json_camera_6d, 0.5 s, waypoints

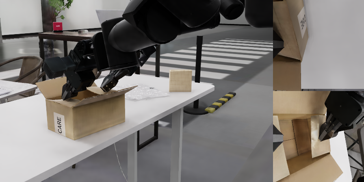R -101 -15 1062, -59 76 -28, -61 -19 77, 0. L -212 13 976, -48 63 61, -57 -75 33, 0. Camera 373, 0 -97 -25
{"right": {"position": [-0.101, -0.015, 1.062], "rotation": [-0.525, -0.626, -0.577, -0.612, -0.194, 0.767], "gripper": 0.000}, "left": {"position": [-0.212, 0.013, 0.976], "rotation": [-0.669, 0.186, -0.720, -0.569, -0.751, 0.335], "gripper": 0.000}}

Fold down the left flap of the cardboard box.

{"right": {"position": [-0.101, -0.015, 1.062], "rotation": [-0.533, -0.624, -0.571, -0.600, -0.198, 0.775], "gripper": 0.000}, "left": {"position": [-0.214, 0.014, 0.980], "rotation": [-0.670, 0.186, -0.718, -0.567, -0.753, 0.334], "gripper": 0.000}}
